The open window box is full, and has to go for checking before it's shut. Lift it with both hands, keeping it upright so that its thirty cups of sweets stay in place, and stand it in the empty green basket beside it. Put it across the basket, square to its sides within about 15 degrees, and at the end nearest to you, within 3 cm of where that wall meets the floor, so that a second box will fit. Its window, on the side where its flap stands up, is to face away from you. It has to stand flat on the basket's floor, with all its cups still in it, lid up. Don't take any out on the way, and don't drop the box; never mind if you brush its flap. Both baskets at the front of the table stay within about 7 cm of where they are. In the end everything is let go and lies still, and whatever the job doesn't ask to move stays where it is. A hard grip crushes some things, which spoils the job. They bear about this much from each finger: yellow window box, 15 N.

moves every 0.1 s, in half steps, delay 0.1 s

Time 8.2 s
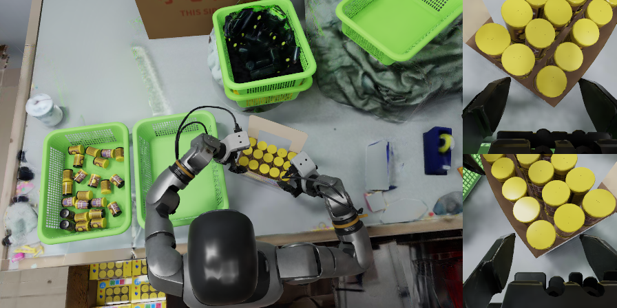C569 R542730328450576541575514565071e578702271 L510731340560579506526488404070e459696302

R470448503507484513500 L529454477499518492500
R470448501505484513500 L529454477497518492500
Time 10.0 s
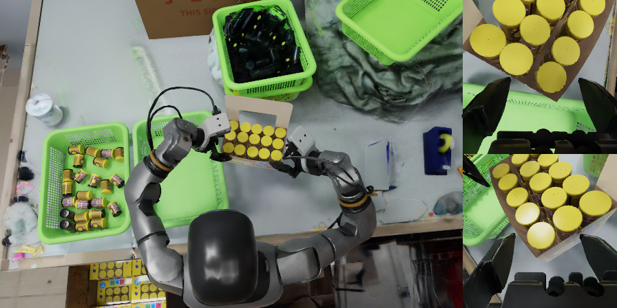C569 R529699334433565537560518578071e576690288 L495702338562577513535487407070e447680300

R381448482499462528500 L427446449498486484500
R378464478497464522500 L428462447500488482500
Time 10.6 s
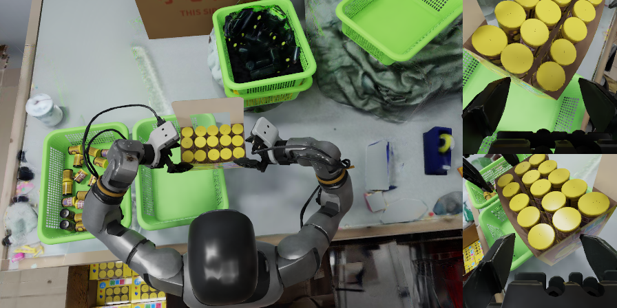C569 R502694331420557518538524590071e563689303 L468696326564572528556482419070e427680280

R411498431498470504500 L460498425505496493500
R427504435498474504500e487488511 L473498438506502497500
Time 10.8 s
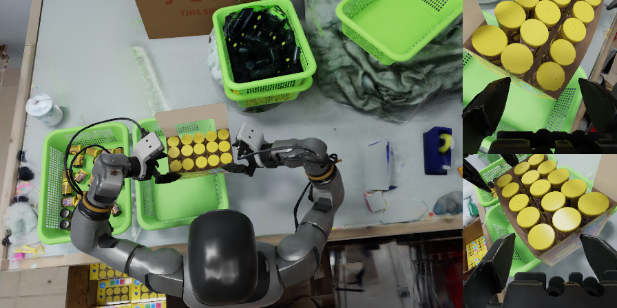C569 R495695326420558513532523592071e560689305 L462697319563572531561479424070e424681272

R440514441498478504500e498492504 L484510450508506503500e487488424
R442518441500478504500 L485516456507506509500e492488431
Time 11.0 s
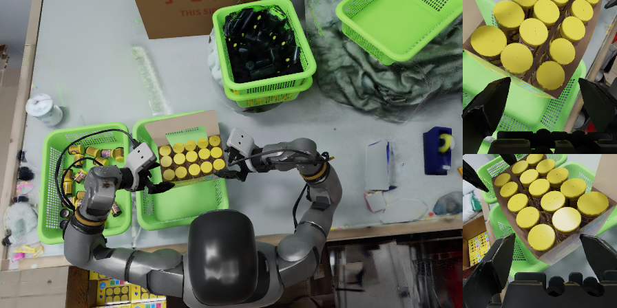C569 R492698323421560510529523593071e560689305 L458700314561573531562480424070e422680264

R450520446500480504500 L492520463505506511500
R459518453500484504500 L497514473507508509500
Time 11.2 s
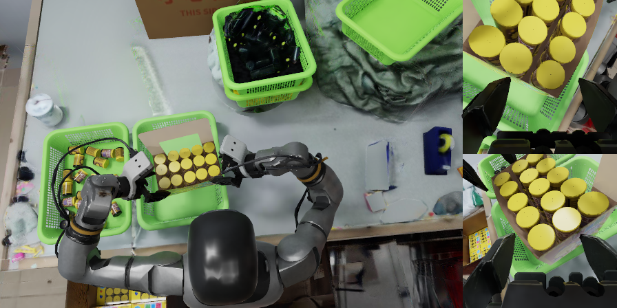C569 R489701321422562509527521594071e559690305 L456703310557576531564482426070e421680259

R468502460497486508500e496502502 L502502484507508505500
R472488467497486512500e498496502 L507494493508508501500
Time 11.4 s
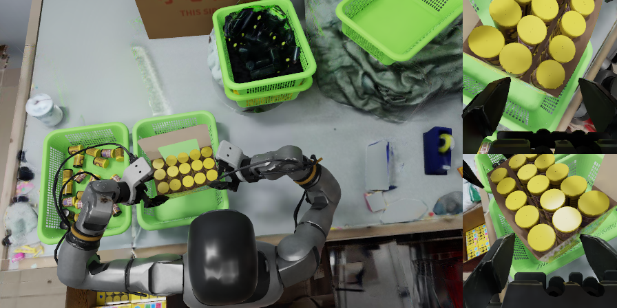C569 R488704319423564509527520594071e559690305 L455705309554578532565485425070e421681258

R475480473494488513500 L511490495504508498500
R473476473494486513500 L509496495500506496500
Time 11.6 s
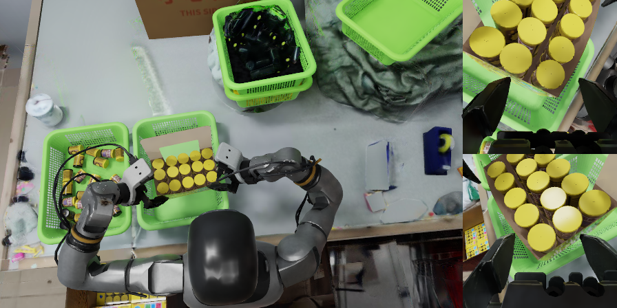C569 R488705319424564509527520594071e560690305 L455704309554577533565487425070e421681257

R475474473496486514500 L509498495500508496500
R475474475496488514500 L511498495500508496500
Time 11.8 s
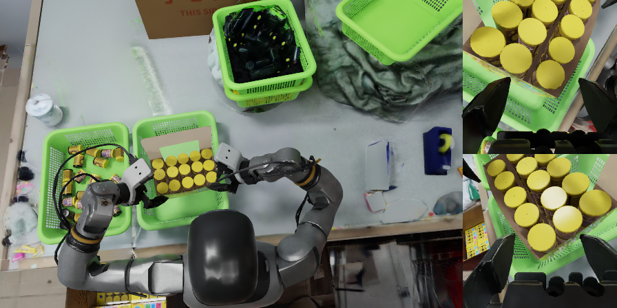C569 R488705319424564508527520594071e560690305 L455704309554578533565487425070e421681257

R475472475496488514500 L511498495500508496500
R475472475496488514500 L511498495500508496500
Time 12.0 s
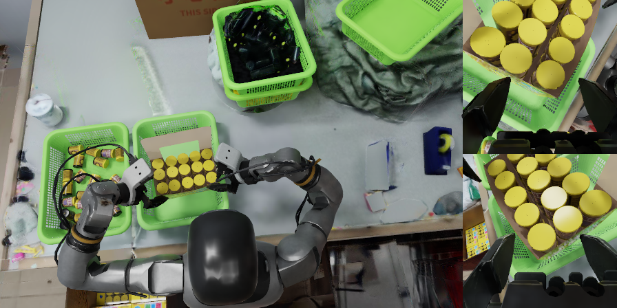C569 R488705319424564508527520594071e560690305 L455704309554578533565487425070e421681257

R462486461497488510500 L494518483498504504500
R447500450497490506500 L475538471497500512500
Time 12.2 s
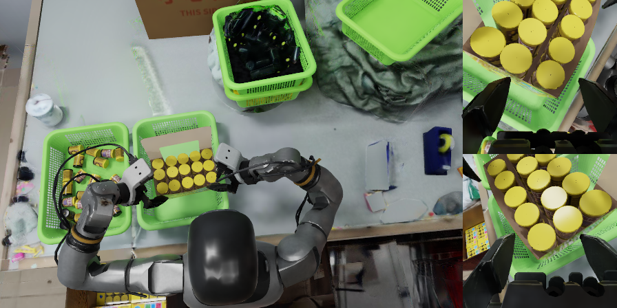C569 R488706318424565508527520594071e559690305 L455705309553578533565487425070e421682256

R440524441498490504500 L470558466496498518500
R445544439498488502500 L473560475501498522500
